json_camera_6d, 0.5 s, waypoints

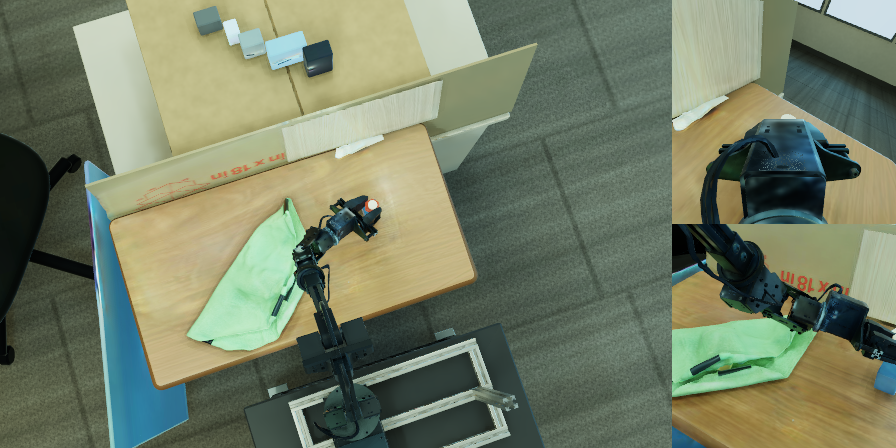R 61 -29 1444, 73 -54 42, 68 62 -39, 26. Camera 1493, 1 -15 -99
{"arm": {"position": [0.061, -0.029, 1.444], "rotation": [0.052, -0.566, -0.823, 0.681, 0.623, -0.386], "gripper": 0.026}}

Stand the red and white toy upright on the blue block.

{"arm": {"position": [0.061, -0.028, 1.451], "rotation": [0.050, -0.569, -0.821, 0.681, 0.621, -0.389], "gripper": 0.016}}
